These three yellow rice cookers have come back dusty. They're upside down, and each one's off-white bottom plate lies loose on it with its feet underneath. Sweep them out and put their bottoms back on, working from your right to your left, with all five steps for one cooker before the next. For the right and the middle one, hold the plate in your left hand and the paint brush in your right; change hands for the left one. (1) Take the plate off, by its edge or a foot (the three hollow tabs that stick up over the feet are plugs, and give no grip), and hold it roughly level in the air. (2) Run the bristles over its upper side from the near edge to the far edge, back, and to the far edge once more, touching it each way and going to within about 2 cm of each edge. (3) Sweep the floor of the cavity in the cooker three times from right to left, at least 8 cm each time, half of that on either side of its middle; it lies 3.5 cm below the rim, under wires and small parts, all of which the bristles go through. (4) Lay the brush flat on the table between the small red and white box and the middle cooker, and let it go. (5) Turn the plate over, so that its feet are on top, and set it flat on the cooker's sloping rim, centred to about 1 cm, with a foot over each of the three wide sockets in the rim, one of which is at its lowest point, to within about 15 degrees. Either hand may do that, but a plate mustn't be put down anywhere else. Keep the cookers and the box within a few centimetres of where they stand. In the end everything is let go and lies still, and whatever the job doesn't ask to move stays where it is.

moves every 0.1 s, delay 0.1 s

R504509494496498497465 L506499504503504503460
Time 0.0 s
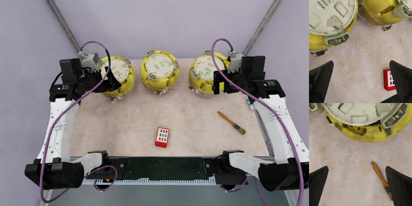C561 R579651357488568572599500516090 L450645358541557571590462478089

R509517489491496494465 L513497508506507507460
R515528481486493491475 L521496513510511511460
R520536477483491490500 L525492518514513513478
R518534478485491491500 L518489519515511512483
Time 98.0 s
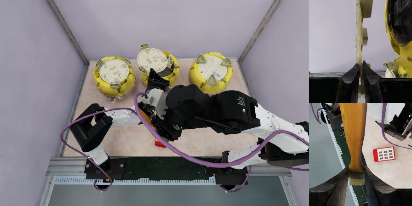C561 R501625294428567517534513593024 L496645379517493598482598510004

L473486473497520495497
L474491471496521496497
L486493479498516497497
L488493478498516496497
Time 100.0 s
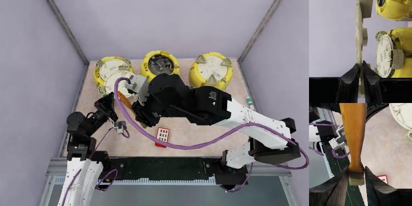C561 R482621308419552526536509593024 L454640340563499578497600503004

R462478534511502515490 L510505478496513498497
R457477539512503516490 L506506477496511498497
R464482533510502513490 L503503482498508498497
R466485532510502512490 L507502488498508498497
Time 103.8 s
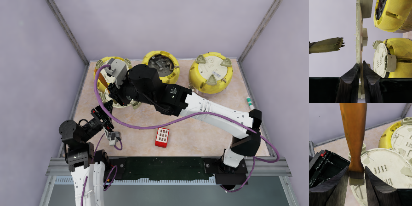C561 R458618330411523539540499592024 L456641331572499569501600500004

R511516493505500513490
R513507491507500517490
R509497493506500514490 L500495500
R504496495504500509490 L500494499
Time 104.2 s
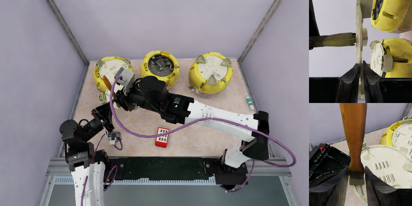C561 R461624328409514539540499592024 L456643332572501569501600498004

R500496497502500504490 L500494499
R500498497 L500495499
R501502497 L500496500
R501503497 L500497500
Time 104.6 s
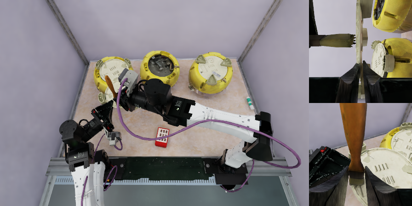C561 R462623328409508540540499592024 L456642332572500569501600500004

R500515507500500499490 L500498500
R498525517499500497490
R497532524498500496490 L500498500
R497529535498500495490 L500498499
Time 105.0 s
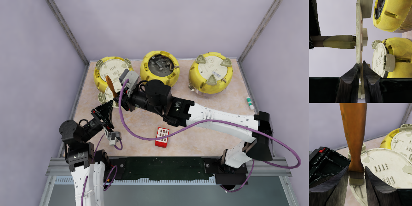C561 R462624330408506540540500592024 L455642332572500569501600500004

R496525542497499494490 L501498499
R495522544497499493490 L501497499
R496522547496499492490 L501495499
R497524545496498492490 L500495500
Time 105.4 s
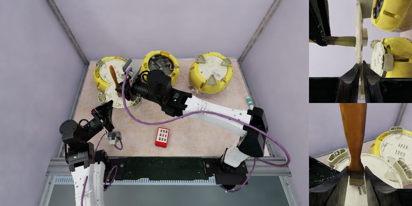C561 R462624343409504542542500591024 L455643332572500570501600498004

R497525542495497491490 L500496500
R497526543495497491490 L501497499
R497527544495497492490 L501497499
R498527531495497492490 L501498499
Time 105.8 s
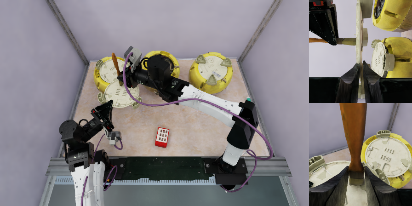C561 R462624357409504542542500591024 L455642332571500570501600499004

R498528519494497492490
R497527509494497492490 L501498499
R496518490496498495490 L501498500
R497509476498498497490
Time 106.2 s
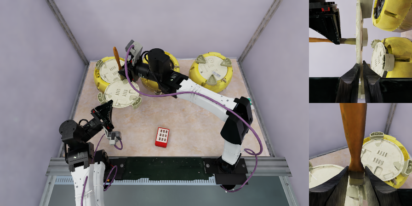C561 R462624363409504541541500591024 L455642332571500570501600499004

R498510462498499497490
R499510451497499497490
R498510448496499497490 L499498501
R498511450496500497490
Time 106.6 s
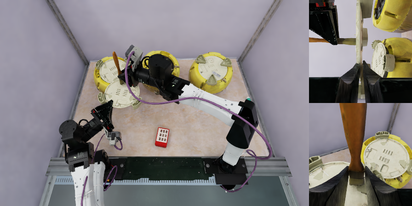C561 R462623354408503540540499592024 L455642332572500569501600500004

R500513454496501496490
R501516456495502496490 L499502501
R501516455495502495490 L499503501
R502517454495502495490 L499504501
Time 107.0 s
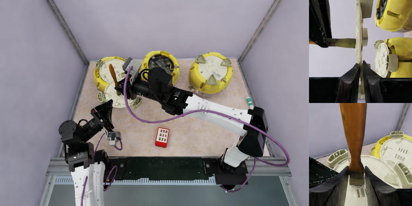C561 R462622339408502539539498592024 L456641331572499569500600502004

R502517468495502495490 L499504501
R503517480495502495490 L499504501
R503517492495503495490 L499504501
R500520510495503494490 L499505501
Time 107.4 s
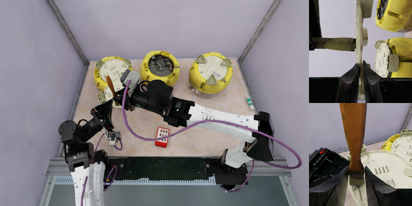C561 R461622329408501538538498592024 L456640331572499569500600502004

R496523525495502493490 L499504501
R497526538495501492490 L500504501
R497528548495501491490 L500504500
R498530548494500490490 L500503500
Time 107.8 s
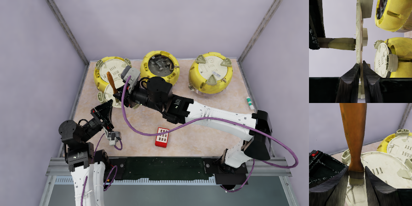C561 R461622335409502540540499591024 L455641332572499570500600501004

R498529544494498490490
R497529542494497491490
R497529542494497491490
R497528543494497492490 L501498499
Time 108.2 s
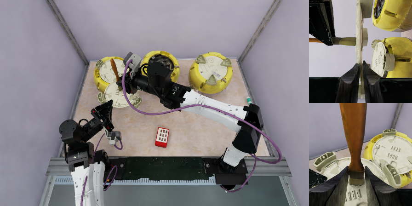C561 R462624350409504542542500591024 L455642332571500570501600499004

R497527544495497492490 L501498499
R497527531495497492490 L501498499
R497523519495497492490 L501498499
R497518508494497492490 L501498499
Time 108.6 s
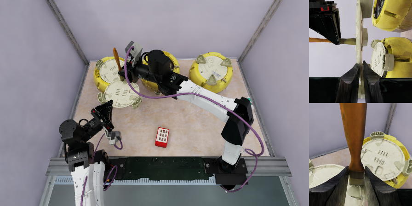C561 R462624363409504542542500591024 L455642332571500570501600498004

R494506500494501492490 L501498499
R492494496494505493490
R493481495494512494490
R494471495495518495490 L500504500
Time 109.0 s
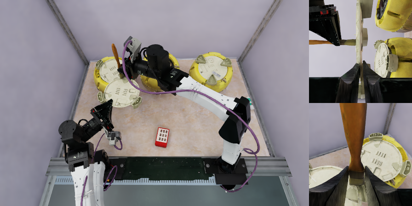C561 R462620364410506543543500590024 L456640332572498569500600502004

R509481504497520496490 L499506501497500500497
R525498516497522497490 L499506501496500499497
R537516527496522496490 L499506501496500499497
R547517530497523498490 L499506501496499499497
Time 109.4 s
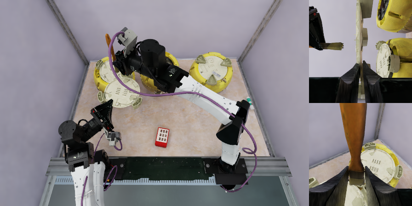C561 R462611363417506555555498583024 L456640331573498569500600503004

R552503528500523502490 L499505502497499499497
R552493524503522505490 L499503501
R550490521504521507490 L499501501
R548495520504521507490
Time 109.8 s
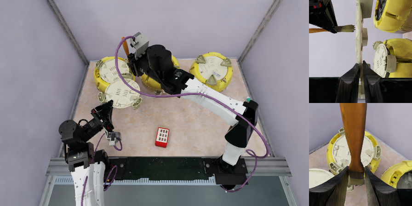C561 R475619370430510571571497571024 L456642331573500569500600500004

R547503519503521506490
R547510519502521505490
R546512518501521505490
R547513516501521505490
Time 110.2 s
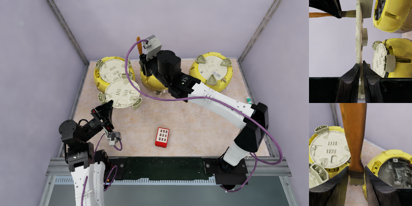C561 R488623375443508582582497557024 L456642331572500569500600500004

R536504512502516505490
R536505510502516505490
R538506510502517506490
R542512510501518505490
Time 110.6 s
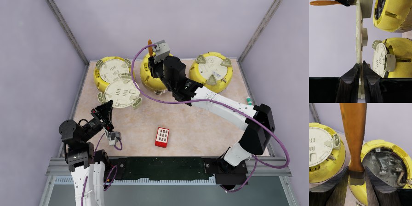C561 R498629378456507590590496544024 L455642331572500569500600500004

R537509509501515505490
R533506507501514505490
R529503505501512505490
R527502503501511504490
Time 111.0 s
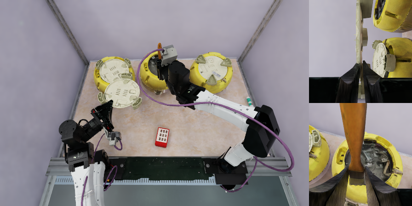C561 R507634381468506595595497532024 L455642331572500569500600500004

R525502503501510504490
R522502503500509504490
R518502503500508503490
R516502502500507503490
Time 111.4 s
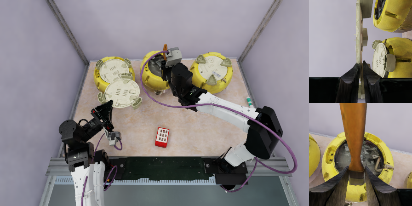C561 R513636381476505597597497525024 L455642331572500569500600500004

R515502502500506503490
R515503501500506503490
R516502502500506503490
R513501501500505503490
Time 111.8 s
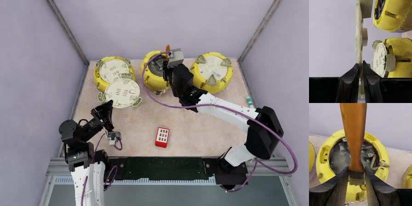C561 R516638382479504598598498521024 L455642331572500569500600500004

R510499501500504503490
R508498500499503503490
R507498500499503502490
R506499500499502502490
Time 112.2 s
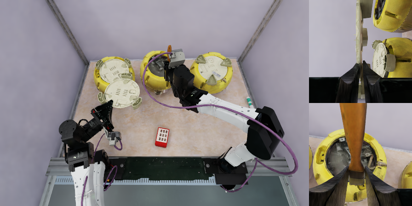C561 R517638382481504598598498519024 L455642331572500569500600500004

R506499500499502502490
R505500500
R504501500
R502503500
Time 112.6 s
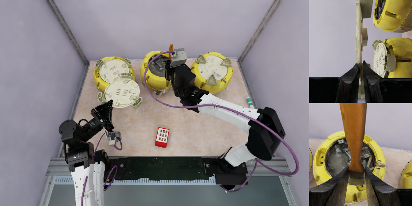C561 R518637382483503598598501517024 L455642331572500569500600500004

R500505500
R500505500
R500504500
R499504500
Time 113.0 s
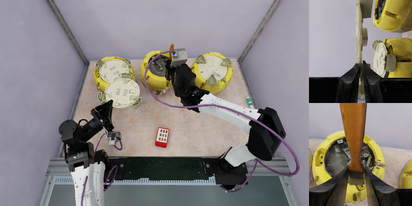C561 R519637382483504599599501517024 L455642331572500569500600500004

R499502500
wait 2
R500502512
R501503525501500500490
R501504539502500500490
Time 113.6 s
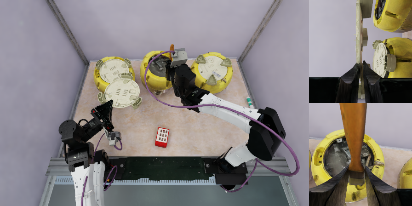C561 R520638383484504599599500516024 L455642331572500569500600500004

R497504548503499501490
R491498540505497502490
R491502534509496505490
R493507530513496508490
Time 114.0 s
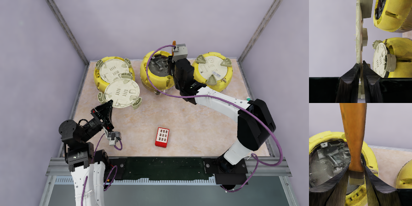C561 R523643395488507599599499512024 L455642331572500569500600500004

R494512530514496509490
R497526524512497507490
R496534517510497506490
R495529511509496505490
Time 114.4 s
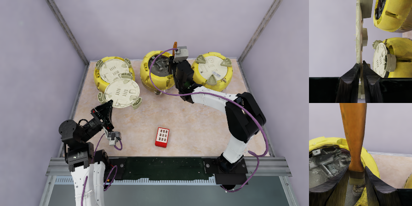C561 R524650403488498599599504512024 L455642331572500569500600500004

R495517507508497504490
R496503506507498503490
R496500504505498502490
R496500503503498501490
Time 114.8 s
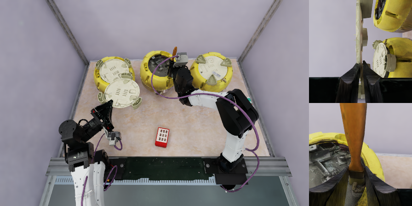C561 R524656404487493599599507514024 L455642331572500569500600500004

R496502502502498500490
R496504502
R485502503503498500490
R476499503504498501490
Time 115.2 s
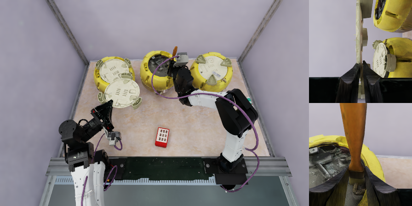C561 R524656405487491599599508514024 L455642331572500569500600500004

R463498501502499500490
R454501500499500497490
R451504497496500495490
R451505496495500494490
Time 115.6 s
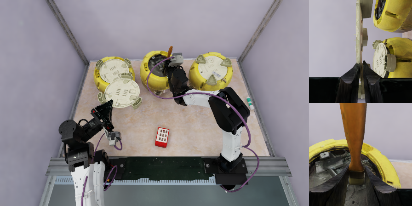C561 R515655406485486598598510516024 L455642331572500569500600500004

R455505497495502494490
R458505498495502494490
R462506498495502494490
R467507497495502494490
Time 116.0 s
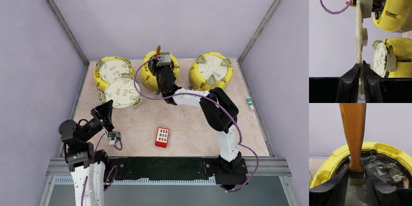C561 R501653406484486598598510517024 L455642331572500569500600500004

R488500497495502494490
R506493497495502494490
R525489496496502495490
R537486494496501495490
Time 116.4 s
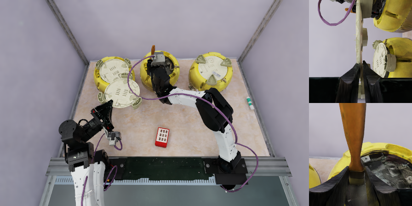C561 R496652405485488598598509516024 L455642331572500569500600500004

R537484493497500497490
R542481496500500499490
R541479496502499502490
R541481494504498503490
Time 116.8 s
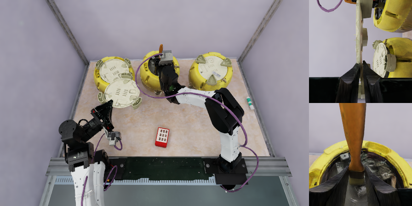C561 R508653405486492599599506514024 L455642331572500569500600500004

R540486496505498504490
R538490498506498505490
R521502499504497504490
R507513501502497503490
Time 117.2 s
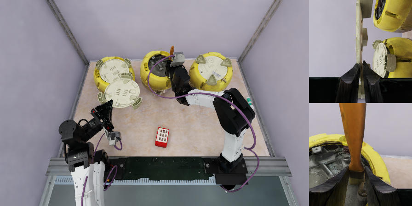C561 R522656405487492599599505513024 L455642331572500569500600500004

R497513500500497502490
R485508499
R476504499498499499490
R463504498496499498490
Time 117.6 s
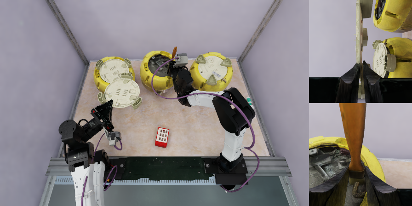C561 R523656406487488598599508514024 L455642331572500569500600500004

R452503498496499497490
R451504496495499496490
R452504496495500496490
R455505498495502496490
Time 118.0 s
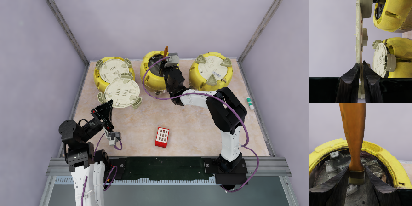C561 R511654405484487598598508517024 L455642331572500569500600500004

R457505499495503496490
R462506498495502495490
R467507496495502495490
R488500497495502494490
